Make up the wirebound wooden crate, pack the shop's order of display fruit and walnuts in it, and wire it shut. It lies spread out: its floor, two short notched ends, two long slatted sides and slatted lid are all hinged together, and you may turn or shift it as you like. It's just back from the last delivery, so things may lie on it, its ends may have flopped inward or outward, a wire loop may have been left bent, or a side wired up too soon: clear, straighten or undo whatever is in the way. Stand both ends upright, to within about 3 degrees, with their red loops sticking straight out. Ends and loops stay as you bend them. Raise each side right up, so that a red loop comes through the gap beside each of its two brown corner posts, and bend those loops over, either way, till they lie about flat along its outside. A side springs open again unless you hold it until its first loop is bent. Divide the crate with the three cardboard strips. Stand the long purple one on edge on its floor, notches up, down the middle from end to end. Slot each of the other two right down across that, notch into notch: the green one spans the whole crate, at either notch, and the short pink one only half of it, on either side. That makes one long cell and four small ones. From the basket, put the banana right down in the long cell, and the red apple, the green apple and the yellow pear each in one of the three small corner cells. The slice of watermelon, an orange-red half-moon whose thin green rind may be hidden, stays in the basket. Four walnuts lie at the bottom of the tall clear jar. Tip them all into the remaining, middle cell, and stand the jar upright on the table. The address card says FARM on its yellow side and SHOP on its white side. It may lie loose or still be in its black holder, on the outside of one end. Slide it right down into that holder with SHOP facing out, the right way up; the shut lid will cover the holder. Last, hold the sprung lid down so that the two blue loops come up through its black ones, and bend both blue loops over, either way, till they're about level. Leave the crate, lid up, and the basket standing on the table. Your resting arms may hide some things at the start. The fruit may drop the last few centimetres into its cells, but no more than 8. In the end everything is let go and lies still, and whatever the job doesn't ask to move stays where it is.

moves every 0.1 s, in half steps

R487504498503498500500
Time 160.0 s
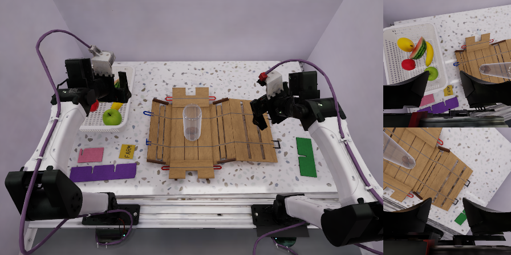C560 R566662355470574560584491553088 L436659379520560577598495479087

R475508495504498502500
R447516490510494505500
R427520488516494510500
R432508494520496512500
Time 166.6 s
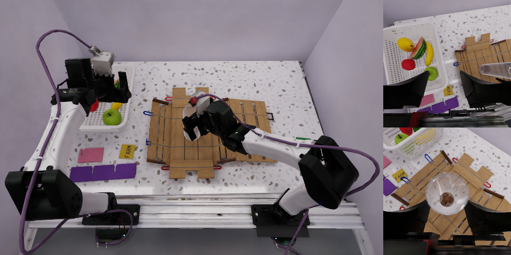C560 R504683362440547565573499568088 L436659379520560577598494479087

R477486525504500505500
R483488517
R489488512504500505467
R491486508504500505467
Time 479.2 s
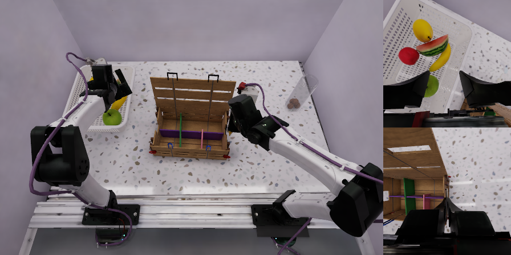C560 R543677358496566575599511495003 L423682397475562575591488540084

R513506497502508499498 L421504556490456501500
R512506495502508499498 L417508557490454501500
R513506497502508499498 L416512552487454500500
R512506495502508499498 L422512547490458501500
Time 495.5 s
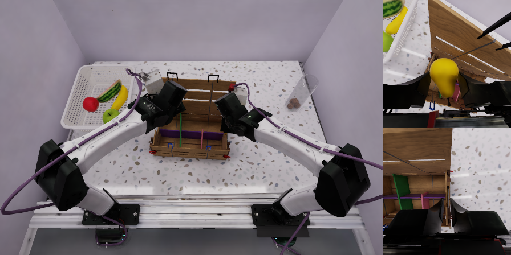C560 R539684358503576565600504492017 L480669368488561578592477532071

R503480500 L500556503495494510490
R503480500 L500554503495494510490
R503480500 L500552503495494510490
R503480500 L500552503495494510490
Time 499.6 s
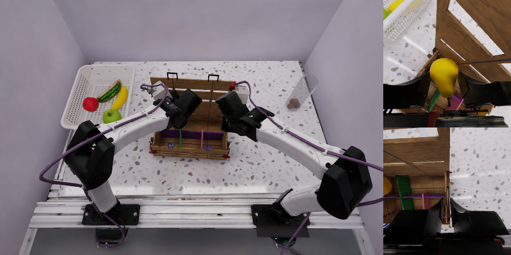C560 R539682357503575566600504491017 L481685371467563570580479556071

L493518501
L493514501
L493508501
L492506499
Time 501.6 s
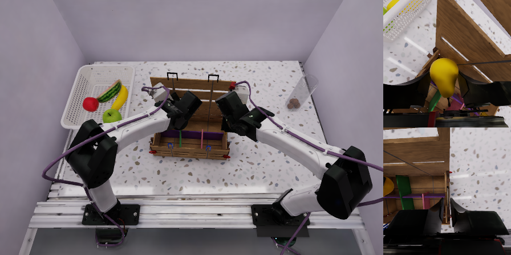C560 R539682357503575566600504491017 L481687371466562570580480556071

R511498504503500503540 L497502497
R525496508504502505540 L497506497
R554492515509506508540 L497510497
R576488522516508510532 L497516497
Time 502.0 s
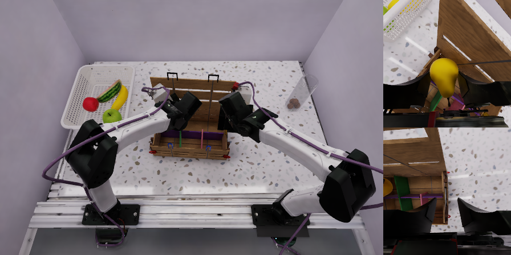C560 R543682357504574567599505489066 L480688371465563570580482557071

R569488523516506510527 L500512500
R566488528519504510515 L503512503
R561488532522500510500 L505510506
R576494535523502509500 L505512506
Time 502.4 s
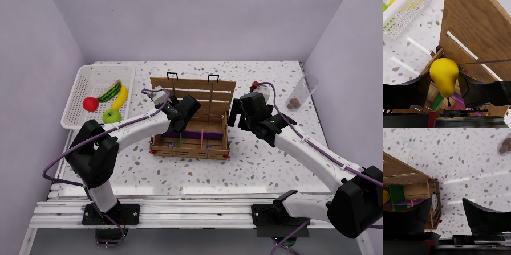C560 R556681360506569572598509483086 L479691370464563569581483557071

R560492531521500506500 L505508506
R557488533525498505500 L508506506
R557490536527498504500 L509502508505500496490
R575496536529502504500 L509504508
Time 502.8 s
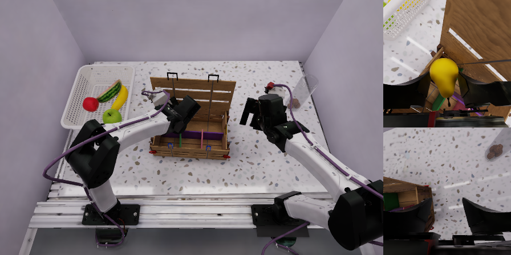C560 R568681363508563577597511480086 L479692369465563569581483557071

R560492534525500502500 L506504508
R555490537530498501500 L506502508
R558490540533498499500 L506500508
R576496541536502496500 L506498508
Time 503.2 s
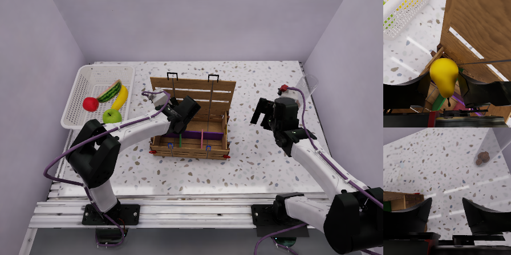C560 R577683365511557582597513478086 L479692369464563569581483557071

R561492535530500495500 L506498508
R558488540533498493500 L506498508505500496514
R560488543536498490500 L506498508505500496510
R577502542537502488500 L506498508503500497509
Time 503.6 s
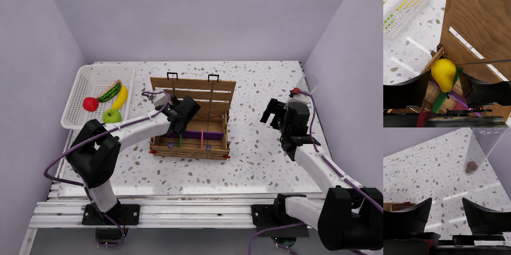C560 R590685369518546587596513473086 L479692369464563569580483557080

R562506534529500488500 L506498508
R561502538530500486500 L508494506
R562494542534500482500 L508490506
R577502542537502479500 L508486506
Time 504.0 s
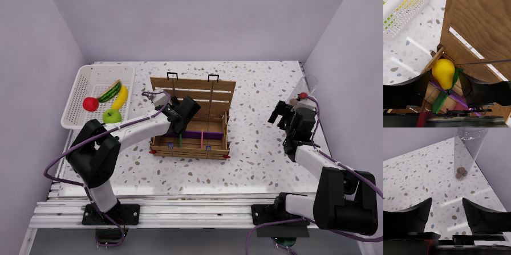C560 R601690372525537589595509470086 L479692370464563569580483557080

R564500532531502481500 L507484505
R561494535533502480500 L507470505
R562484542538500476500 L508454504
R560486541536502478500 L508448504505500496500
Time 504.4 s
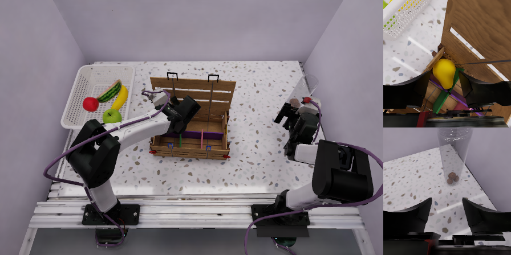C560 R611695376531528591594505466086 L479691369464563568580484557080

R559498539529502481500 L512426495503500495500
R549486543529500481500 L511408483503500495500
R536476548526496484500 L502388475496500495500
R528472552522496486500 L493376470492500496500
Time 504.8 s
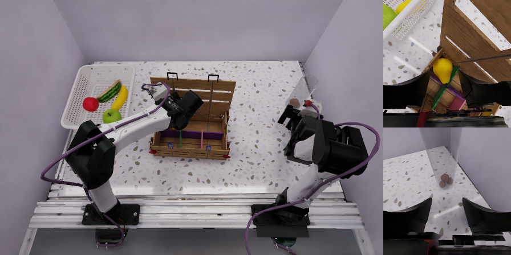C560 R618700380535523591593502463086 L480682368463564568580485558080

R518464543522494489500 L485400473492500496500
R513466531518494490500 L464416476480500498500
R510478521513496494500 L447430477470502499500
R510482518510496494500 L443430482466502497500
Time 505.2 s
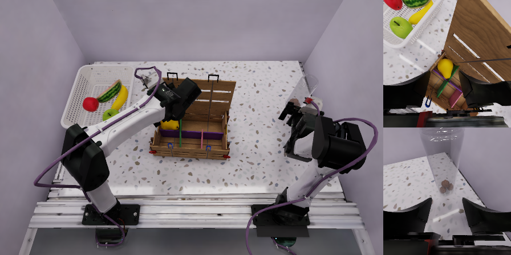C560 R619698383535518592593502464086 L476670367462567563579489560080

R509484516509496495500 L431432490462504495500
R509484514509496495500 L427444485456508495500
R506484510507496496500 L429452484454510495500
R506486510507496496500 L423464486451512492507
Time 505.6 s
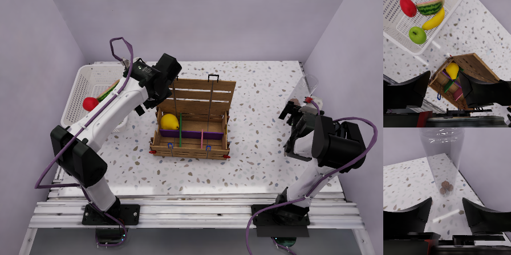C560 R619698384535517592593502464086 L463660368461576552577496563080

R506486510507496496500 L424476488451516489507
R506486510507496496500 L429488487452518486506
R506486510507496496500 L430494488455520481500
R506486510507496496500 L433498491458522475500
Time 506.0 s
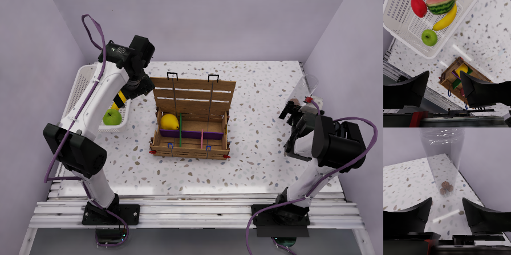C560 R619698384535517592593502464086 L449657369465586536578505563086

R506488508507496496500 L434502493461522473500
R504490505506498498500 L434510496466522469500
R500494503 L439518499470522465500
R500496503 L440522501476524462500
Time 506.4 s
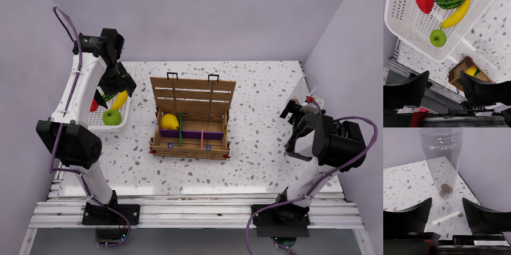C560 R620697385534514593594502465086 L434660369475594522580508560086

L466514503484522469500
L470518507491522468500
L471524512496522467500
L459536516498520463500
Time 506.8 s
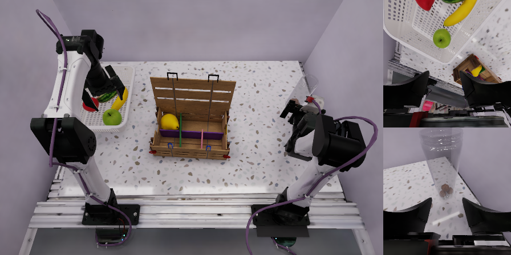C560 R620696385534514593594502465086 L426664369486598515583503555086

L464534517500514469500
L471550522501514470500
L483560527504516471500
L486562530507516471500
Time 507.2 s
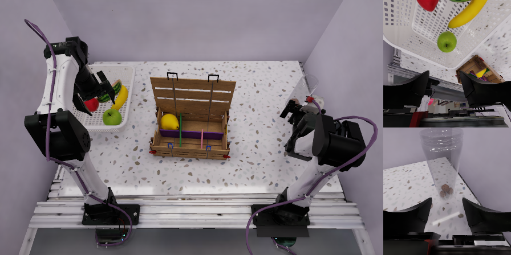C560 R620696385534513593594502465086 L418672369496599511584498554086

L489568533509512474500
L493566535512510480500
L504556533514510483500
L511546535514510486500
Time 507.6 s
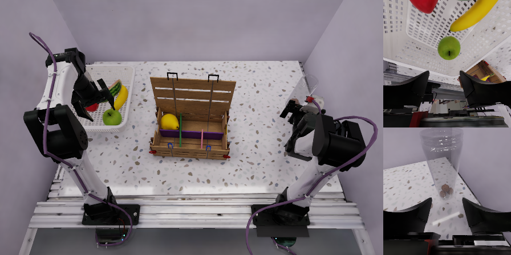C560 R620696385534513593594502465086 L415682370501600509585494552086

L510538533514508488500
L510532531514506488500
L511526525512504490500
L511516522511504488500
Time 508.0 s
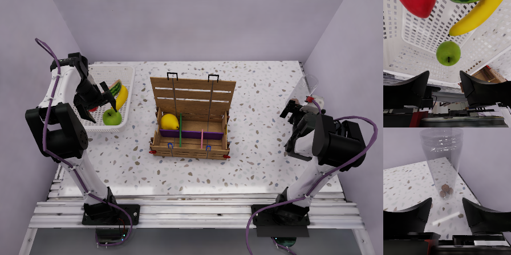C560 R620696385534513593594502465086 L415688371502599511585493551086

L511512522511504488500
L511512522509504489500
L513518518508504488500
L511516517507504489500
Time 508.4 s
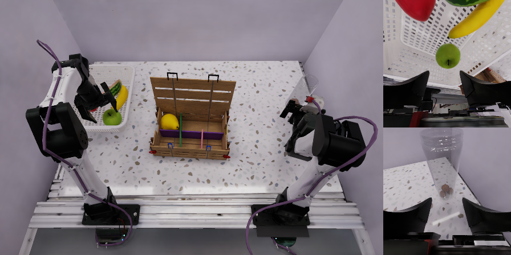C560 R620696385534513593594502465086 L415689372502599512585492551086

L513514515507504489500
L513510518508504488500
L513506515508504488500
L513504515507504489500
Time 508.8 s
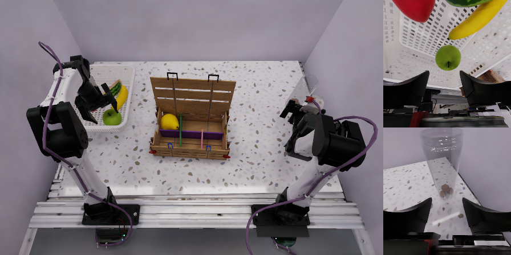C560 R620696385534513593594502465086 L415691373502599512585492551086

L513502512507504489500
L513502512507504489500
L513500512507504489500
L513500512507504489500
L513500512507504489500
L513500512507504489500
L513500512507504489500
L513500512507504489500
L512500511507504489500
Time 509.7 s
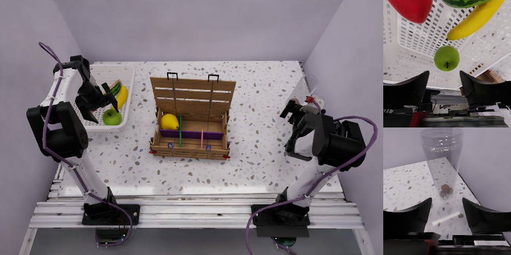C560 R620696385534513593594502465086 L416691374504599514586490551086

L509500508504504492500
L504500505503502495500
hold
hold
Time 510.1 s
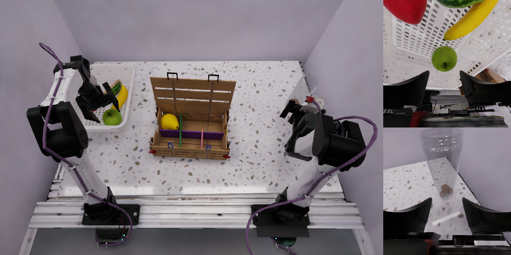C560 R620696385534513593594502465086 L417691374506599515586487550086

hold
hold
hold
hold
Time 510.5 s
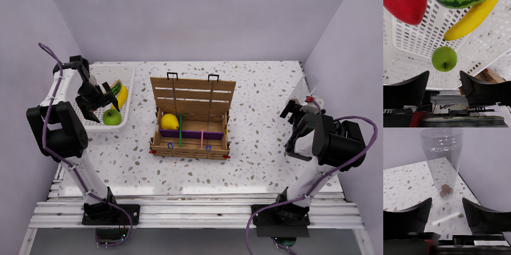C560 R620696385534513593594502465086 L417691374507599515586486550086

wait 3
L501502502
L501504502
L503510503
L502516506
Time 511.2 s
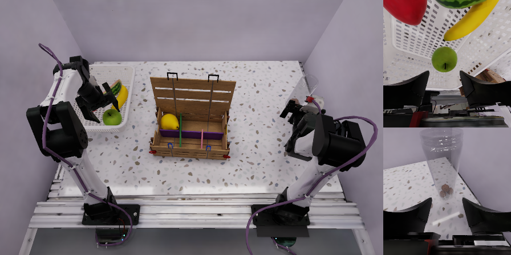C560 R620696385534513593594502465086 L417692374507599515586486549086

L504526507
L503534510
L505542512
L506546513
